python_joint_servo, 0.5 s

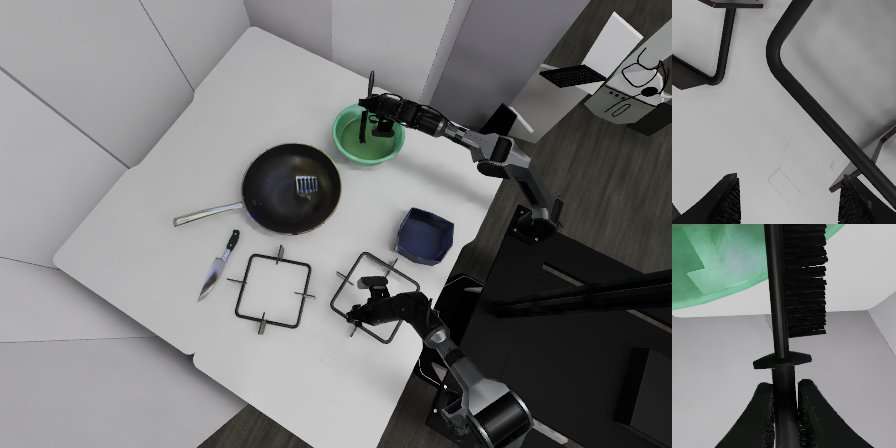R joints 1 138 -135 -34 49 -104, 637 -354 199, 68 -38 -63, 70 60 39, 11. L joints -30 91 -61 39 56 2, 345 242 148, 40 34 -85, -68 -51 -52, 41. Camera 375 299 1095, 16 -26 -95, -86 -51 0
right.servo_j([0.023, 2.401, -2.358, -0.601, 0.861, -1.823])
right.gripper.move(0.011)
left.servo_j([-0.527, 1.590, -1.066, 0.673, 0.969, 0.040])
left.gripper.move(0.041)

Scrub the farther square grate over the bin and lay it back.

right.servo_j([0.017, 2.582, -2.398, -0.667, 0.718, -1.847])
right.gripper.move(0.000)
left.servo_j([-0.279, 1.881, -1.459, 0.351, 0.884, -0.475])
left.gripper.move(0.042)
